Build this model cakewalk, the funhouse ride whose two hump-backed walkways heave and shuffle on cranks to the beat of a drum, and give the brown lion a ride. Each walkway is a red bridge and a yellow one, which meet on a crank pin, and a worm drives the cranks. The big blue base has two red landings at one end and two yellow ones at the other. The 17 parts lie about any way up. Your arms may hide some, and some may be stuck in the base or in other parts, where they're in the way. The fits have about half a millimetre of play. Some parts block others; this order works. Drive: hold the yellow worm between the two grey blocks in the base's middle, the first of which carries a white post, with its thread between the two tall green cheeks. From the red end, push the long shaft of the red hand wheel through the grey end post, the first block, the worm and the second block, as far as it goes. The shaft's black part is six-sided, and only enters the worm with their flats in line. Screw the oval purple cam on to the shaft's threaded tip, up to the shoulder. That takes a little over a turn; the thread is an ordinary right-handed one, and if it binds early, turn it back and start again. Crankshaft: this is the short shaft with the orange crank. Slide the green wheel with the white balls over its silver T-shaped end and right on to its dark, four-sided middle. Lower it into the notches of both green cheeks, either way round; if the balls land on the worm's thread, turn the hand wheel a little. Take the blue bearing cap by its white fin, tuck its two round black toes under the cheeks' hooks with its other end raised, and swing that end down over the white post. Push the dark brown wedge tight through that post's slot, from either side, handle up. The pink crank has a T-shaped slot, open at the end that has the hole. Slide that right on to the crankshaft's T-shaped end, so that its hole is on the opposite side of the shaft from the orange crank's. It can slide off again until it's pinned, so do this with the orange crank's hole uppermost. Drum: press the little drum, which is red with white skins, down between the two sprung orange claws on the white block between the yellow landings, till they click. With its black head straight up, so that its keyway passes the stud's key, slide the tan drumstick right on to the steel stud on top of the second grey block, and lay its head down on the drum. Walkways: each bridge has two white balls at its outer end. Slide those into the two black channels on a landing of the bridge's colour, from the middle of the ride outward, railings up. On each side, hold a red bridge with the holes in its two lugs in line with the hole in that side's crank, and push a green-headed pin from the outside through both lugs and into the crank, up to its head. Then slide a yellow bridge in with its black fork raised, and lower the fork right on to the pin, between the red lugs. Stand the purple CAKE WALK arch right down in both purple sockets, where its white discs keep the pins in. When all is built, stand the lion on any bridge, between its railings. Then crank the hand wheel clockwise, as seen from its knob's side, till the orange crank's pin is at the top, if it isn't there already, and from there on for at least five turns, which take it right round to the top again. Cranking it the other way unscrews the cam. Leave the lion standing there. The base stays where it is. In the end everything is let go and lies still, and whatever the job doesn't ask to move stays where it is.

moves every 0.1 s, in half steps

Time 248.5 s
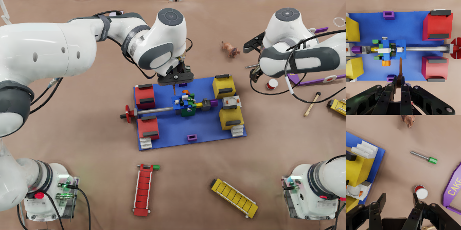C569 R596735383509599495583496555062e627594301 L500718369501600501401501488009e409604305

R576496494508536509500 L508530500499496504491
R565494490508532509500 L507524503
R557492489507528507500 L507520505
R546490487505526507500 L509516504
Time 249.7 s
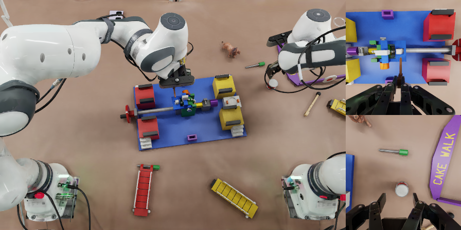C569 R615738388502600498594499533062e631594302 L500722368500600500401500487009e411605306

R513490483503512504500 L507510505
R507490482503508504500 L505506507
R503488481503508504500 L504502509
R500488480503506504500 L504498509
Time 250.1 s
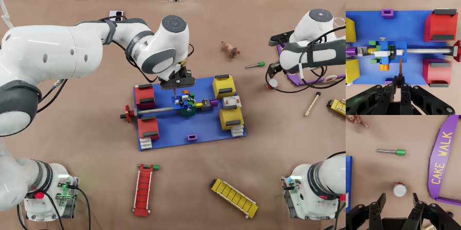C569 R616738388502600498595499532062e631594302 L501723367500600501401500487009e412606306

R500488480503506504500 L504498509
R500488480503506504500 L504498509
R500488480503506504500 L503500507
R500488480501506504500 L503500507
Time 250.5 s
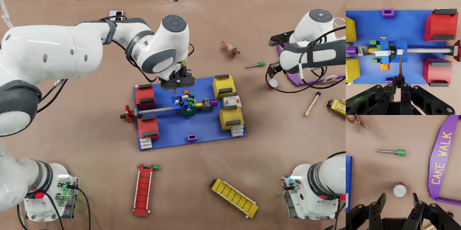C569 R616739389502600499595499532062e631594302 L501723368500600501401500487009e412606306

R500488478501506504500 L501500508
R500488478501506504500 L501500506
R500488480500506502500 L501500506
R500488480500506502500 L501500506
R500488480500506502500 L501500506
R500488480500506502500 L501500504
R500488480500506502500
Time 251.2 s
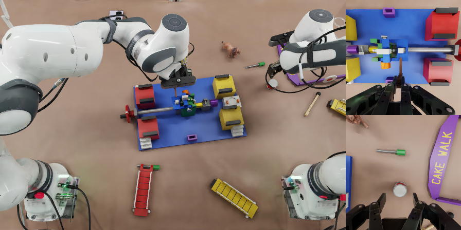C569 R616739388502600498595499532062e631594302 L501723369500600501401500486009e412606307

R500488480500506502500
R501486482
R502486487
R500488492
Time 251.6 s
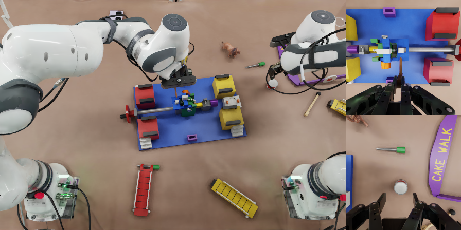C569 R616738386501600499595499530062e632593300 L502723369500600501401500486009e412606307

R499492496
R500496498
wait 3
R498518498 L500506498
R498540498 L499512496
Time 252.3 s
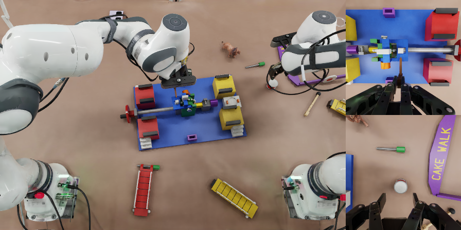C569 R616738386501600499596499529062e632593299 L501723369500600500401500486009e412606307

R498556500 L500516492
R499568504 L500518490
R498560509 L500514492
R496560513 L502510489
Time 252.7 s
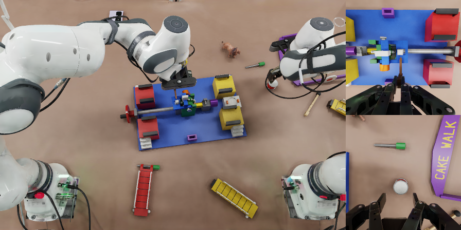C569 R617743384501600499596500529062e631594302 L501725368499600500401499486009e412607307

R497556515 L502506487
R497546515 L502506489
R497544515 L500506488
R497542517 L500506488
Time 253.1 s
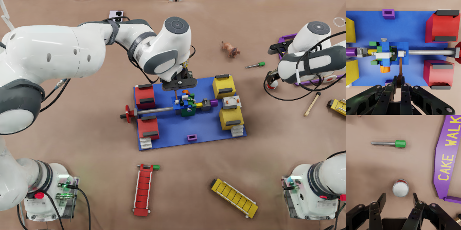C569 R617747384500600499596500529062e631595306 L502725367499600500401499486009e412607307

R497542517 L499506486
R497538517 L498506488
R497538517 L497506484
R497540517 L497506482
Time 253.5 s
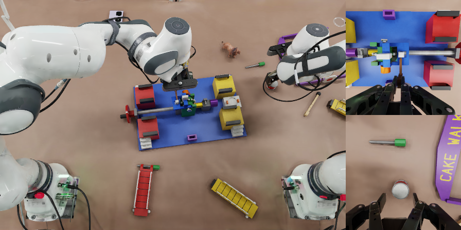C569 R617749384500600499596500529062e631596307 L502725366499600500401499486009e413607307

R497540517 L497506482
R497540517 L497506482
R497536517 L497506482
R497530519 L497506482
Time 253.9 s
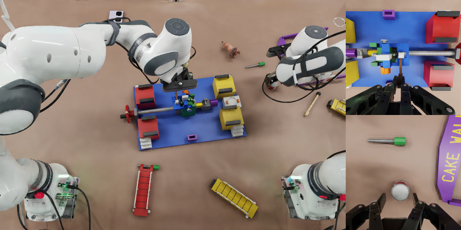C569 R617751384500600499596500528062e630597309 L502726366499600500401499486009e413607307

R497526519 L497504484
R497524519 L498496490
R497524519 L499496492
R497524519 L497496496
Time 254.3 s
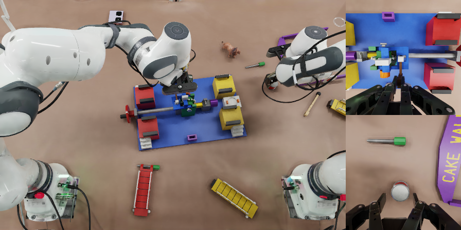C569 R617752384500600499596500528062e630597310 L502726364499600501401499486009e412606306

R497522519 L496498501
R499518514 L497498505
R500512510 L497498505
R501504506 L497498505
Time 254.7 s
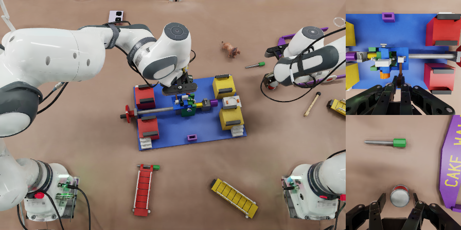C569 R616755386500600499596500529062e630599313 L502726363500600501401500486009e412606306

L497498505
L497498505
L497498505
L497498505
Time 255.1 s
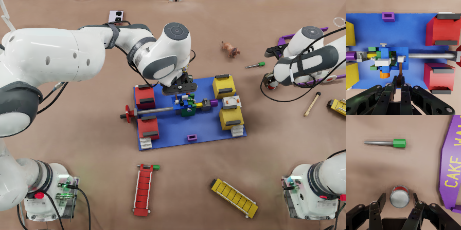C569 R616755386500600499596500529062e630599313 L502726364500600501401500486009e412606306

L496498503
L498498502
hold
hold
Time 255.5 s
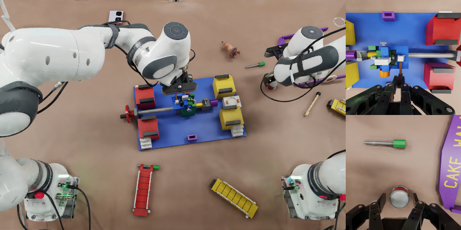C569 R616755386501600499596500529062e630599313 L502726364500600501401500486009e412606306

hold
R500500498500500500460 L499498494
R500500498500500500460 L500498488
R500500498500500500460 L501498482
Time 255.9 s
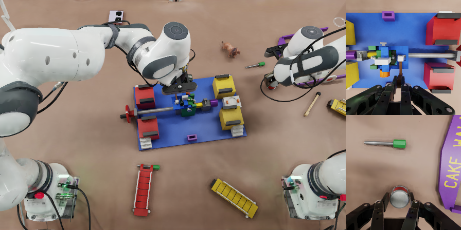C569 R616755386501600499596499529046e630599313 L502726364500600501401500486009e412606306

R500500500500500500460 L501500475
R500500498500500500460 L501500471
R500500498500500500460 L503500471
R500500498500500500460 L501500471
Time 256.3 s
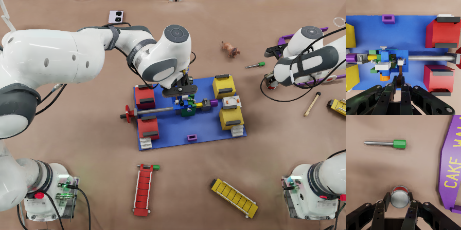C569 R616755386501600499596499529044e630599313 L502726361500600501401500486009e412605305

L501500473
L501502473
L501500473
L503500471
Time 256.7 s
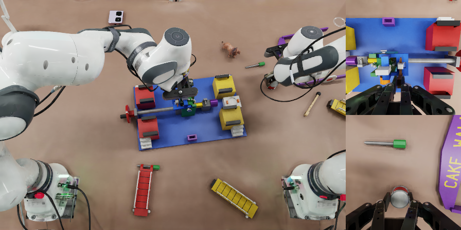C569 R616755386501600499596499529044e630599313 L503726359500600501401500486009e412605304

L503500471
L503500473
L501500473
L501500473
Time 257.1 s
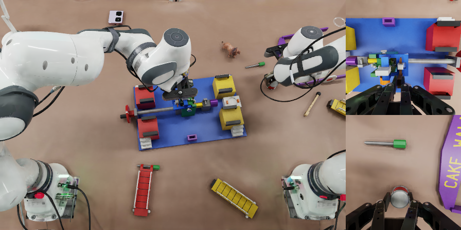C569 R616755386501600499596499529044e629599313 L503726359500600502401501486009e411605304

L501500473
L501500473
L503500473
L501500473
L501500473
L501500473
L503500473
L503500473
L501500473
L503500473
L502500479
L501500486
L500500492
L499500496
L498500500
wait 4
L498500500498502500514
L498500500498502500512
L498500500498502500512
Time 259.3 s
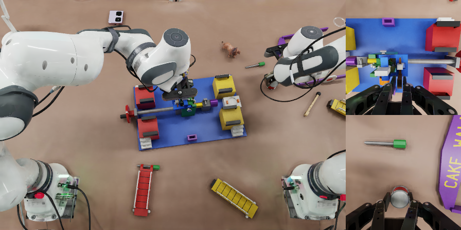C569 R616755386501600499596499529044e629599313 L502726359500600501401500486019e411604304

L500500502498502500505
L503498504
L503498504
L505498505
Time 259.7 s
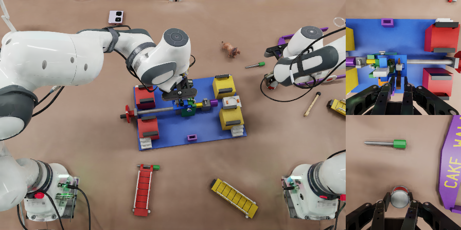C569 R616755386501600499596499529044e629599313 L502726358499600501401499486021e411604304

L505498505
L505498505
L505498505
L505498505
L505498505
L505498505
L507498503
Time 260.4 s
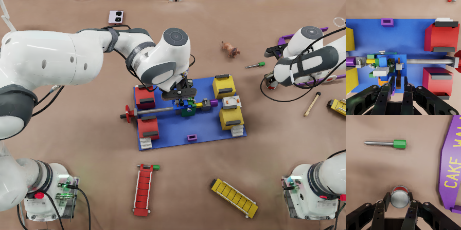C569 R616755386501600499596499529044e629599313 L502726359500600501401500486021e411604304

L507498503
L504500501
hold
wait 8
R502472500 L502480500
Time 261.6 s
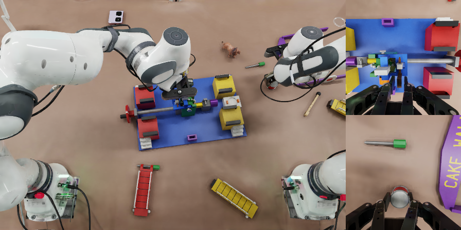C569 R616755386501600499596499529044e630599313 L502726359500600501401500487021e411604304

R500442500 L502458500
R475414488500502500490 L497426515498498500500
R450390483502504502490 L489402529496496501500
R426398473502506502490 L479426553494496499507
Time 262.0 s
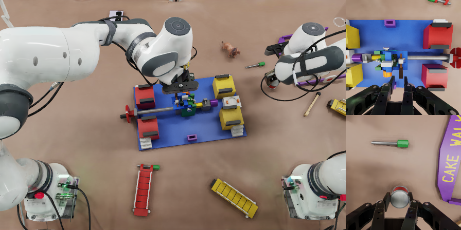C569 R613747384502600498596499528044e630596307 L502717362499600500401499486021e409604304

R412416464502508502490 L474464570489494498507
R409436460500508502490 L470504581487494498507
R432458474500506502490 L481522563490494500500
R435464478500506502490 L488532565490496500506
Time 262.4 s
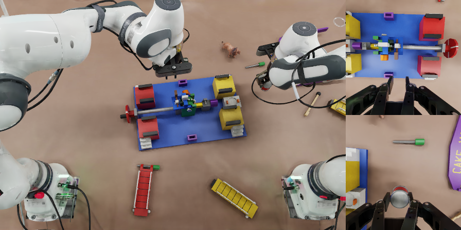C569 R601740377502600499597498526044e629592297 L497713373500600495401499484028e408604308

R431464480500508502490 L493534569490496500506
R420460474498510502490 L490534579490494500506
R432460482500508502490 L492526567492494500500
R427456481501506504490 L491526573492496500505
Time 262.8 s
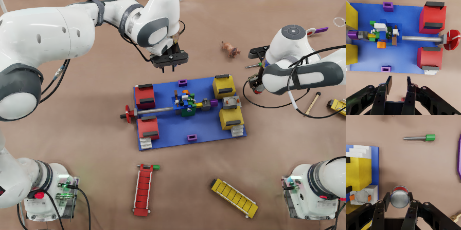C569 R592738372503600498597498523044e627592294 L494717383500600491402498482034e409609315

R423454480501508504490 L490526575491496498505
R414452474499508504490 L487528584489496498505
R427456479499508504490 L493524569491496498500
R421454480499508504490 L491528573491496498505
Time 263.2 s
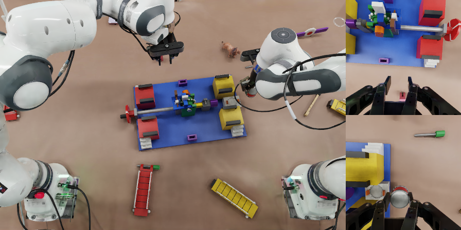C569 R583735367503600498598497520044e626591291 L490720394501599487402498480039e410615321

R417454481499508504490 L492530577491496498505
R406452477499510504490 L490530585491496498505
R418454485499508504490 L493526571494496499500
R422472488497506505490 L495526568493496497500
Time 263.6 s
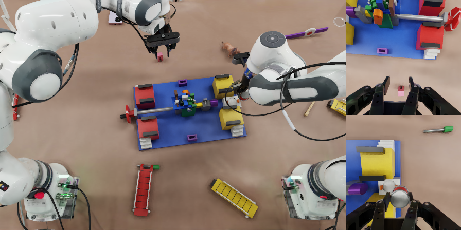C569 R574733361504600499599497517044e625591288 L487723404502598483402498479044e411622329

R425490492497506505490 L496526566493498497500
R441510499497506507490 L495526570493498497500
R450528505497504507490 L492528577493498497500
R460534514497502507490 L493528572493498497500
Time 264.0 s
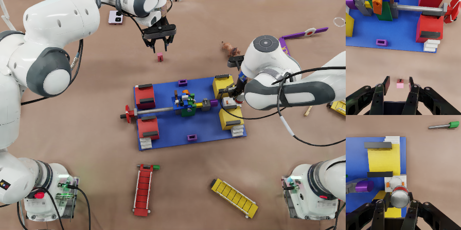C569 R570734358504600498599497515044e624591289 L484726413503598479402498479044e412631335

R465538519497502507490 L496528566495498497500
R469526520 L502526557
R472514522 L505522548498498498500
R472504524 L507516539
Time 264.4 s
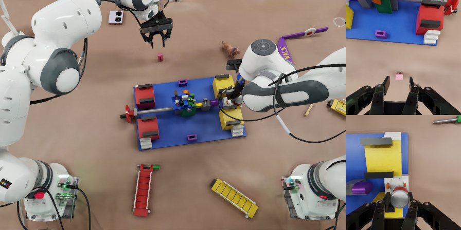C569 R569738358503600497599498515044e623592292 L482728421504597477402499478044e412640340

R474498523 L509512529
R474498523 L509512525500500498500
R474498523 L506512521
R474498523 L504512522
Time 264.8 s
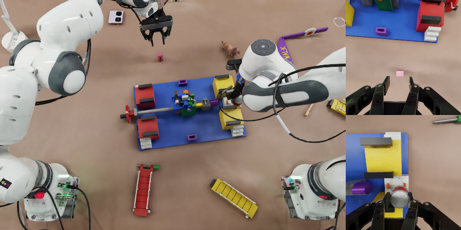C569 R569738358503600497599498514044e622592292 L482729424504597476402499478044e413647342

R474498523 L504514524498498498500
R474498523 L504514524e513590516
R479500518 L506516521e513584514
R484502513 L510516519
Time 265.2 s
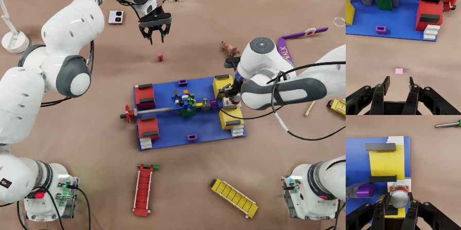C569 R567738360501600498599499514044e622593294 L481729426505596474402499478044e414655344

R491502508 L510514512
R493500505 L511510506
R495498505 L511506504
R495498505 L510506500
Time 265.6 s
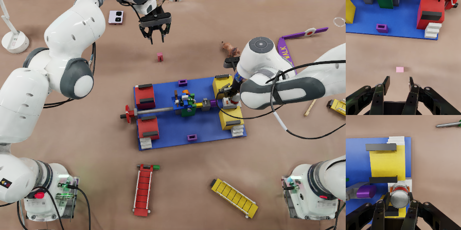C569 R566738360501600498599499514044e622593294 L481730428506596474403500478044e414659345

R495498505 L508506500e506504497
R495498505 L508508500
R495498505 L508508500
R495498505 L508508500e506504497
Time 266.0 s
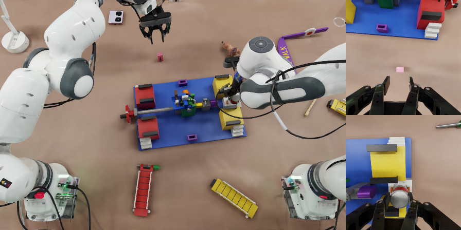C569 R566738361501600498599499514044e622593294 L481730428506596474403500478044e414659345

R496500503 L508508499e506504497
L506508501e506502497
L503510504
L503510504
L502510502e506502497
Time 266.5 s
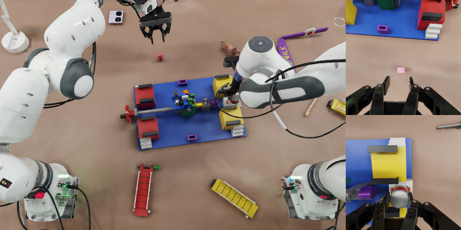C569 R565738361501600498599499514044e622593295 L482730427506596474402500478044e414659345

L502510502e506502497
L502510502
R500502498 L504530497
R500504498 L506550491
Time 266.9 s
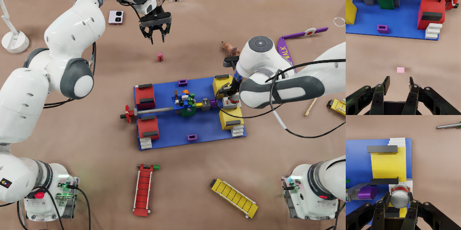C569 R566738361501600498599499514044e621593295 L482731427507596474403501478044e414659345

R500506498 L508564486
R500508498 L505568481
R500506500 L501544482
R500506500 L499532484
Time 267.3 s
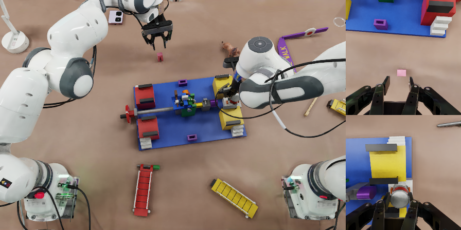C569 R566739360501600497599499514044e621593296 L483740426507596474403501478044e414658345

R500508502 L497524486
R498506502 L498518488
R498506502 L498520488
R498506502 L500522488
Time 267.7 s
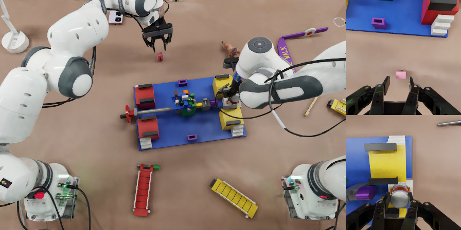C569 R566740360501600497599499514044e621593296 L483743425507596474403501478044e414657345

R498506502 L500522488
R500504502 L498516490
R500506502 L498516490
R500508502 L498516490
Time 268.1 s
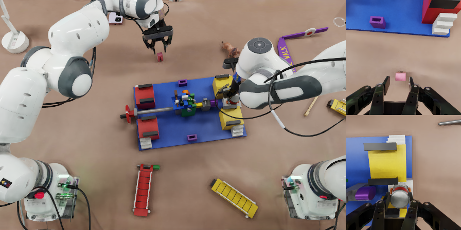C569 R566741360501600496599500514044e621594297 L483746424507596474403501478044e414657344

R500508502 L500516492
R500510502504500499490 L500518492
R502508502 L500514492
R503506504 L501510494
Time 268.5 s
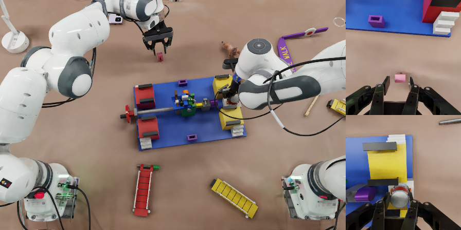C569 R565742360501600496599500513044e620594298 L483747424507596473403500478044e414657344

R503504504 L499506494
R505502503 L499504496
R505500503 L499504496
R505500503 L499504496
R505500503 L499504496
R505500503 L499504496
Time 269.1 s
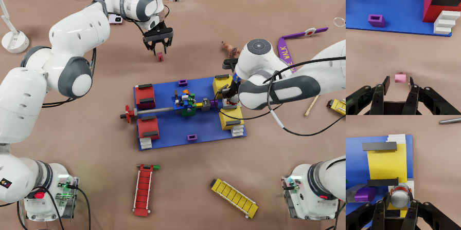C569 R565742360501600497599500513044e620594298 L483748424507596474403501478044e414656344

R505500503 L499504494
R504500501 L499502492
L497502494
R504502497 L497500496
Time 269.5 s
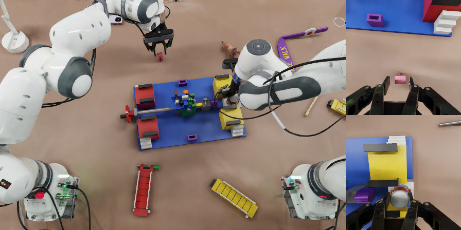C569 R565742361501600498599499514044e620594298 L483748423505597475402499478044e415654343

R504502497
R504502497
R504502497
R504502497
R504502497
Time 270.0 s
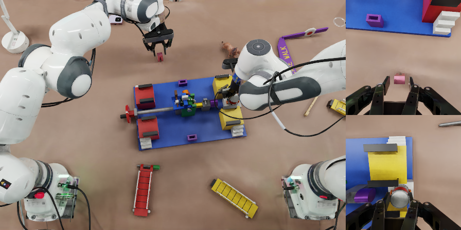C569 R565742361501600498599499514044e620594298 L483748423505597475402499478044e415654343

R503504495 L502502502500502498460
R503504495 L502502502500502498460
R503506495 L502502502500502500460
R502508498 L502502502500500500470
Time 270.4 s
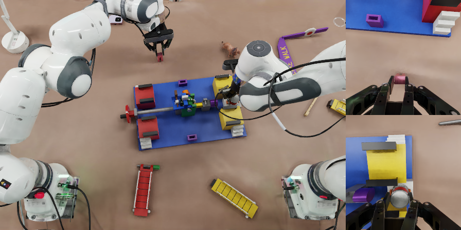C569 R566742360501600498599499514044e620594298 L483748423505597475402499478025e415653343

R500510498 L500502502500500500475
R500512500 L500502502500500500475
R500516500 L500502502500500500475
R502516498
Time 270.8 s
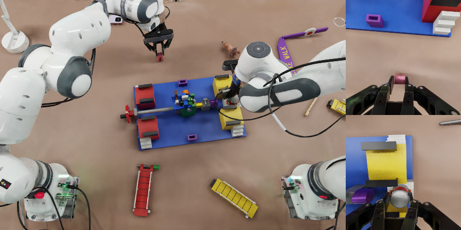C569 R565743361501600499599499514044e620594299 L483748423505597475402499478025e415653343

R502518498
R502520498
R502524498
R502524498
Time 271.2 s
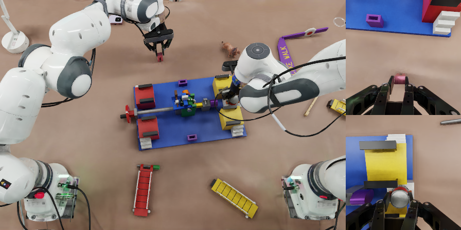C569 R565745361501600499599499514044e620595300 L483748423505597475402499478025e415654343

R502520498
R502512500
R502512500
R502512500
R502512500
R502512500
R502512500
R502512500
R502512500
R502512500
R502512500
R502512500
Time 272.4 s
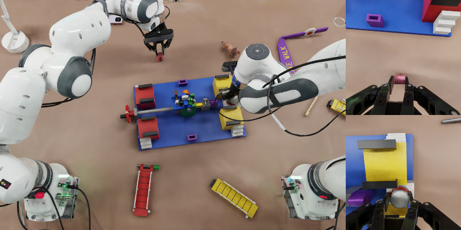C569 R565746360501600499599499514044e619595300 L483748423505597475402500478025e415654343

R502512500
R502512500
R502512500
R502512500
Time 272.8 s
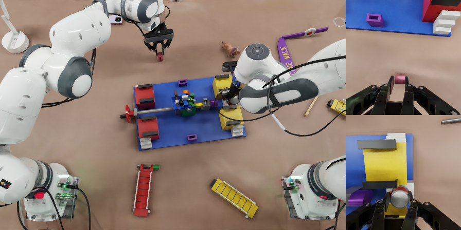C569 R565746360501600499599499514044e619595300 L483748423505597475402500478025e415654343

R502512500
R502506500
R502500500
R502500500498500498514
R502500500498500498510
R502500500498500498510
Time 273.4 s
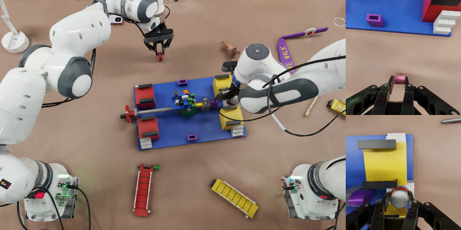C569 R565746360501600499599499514050e619595300 L483748423505597475402500478025e415654343

R502500500498500498508
hold
hold
hold
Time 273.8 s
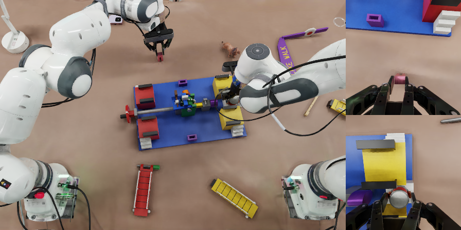C569 R566746361501600499599499514054e619595300 L483748423505597475402500478025e415654343

hold
hold
R496498501
R494498503
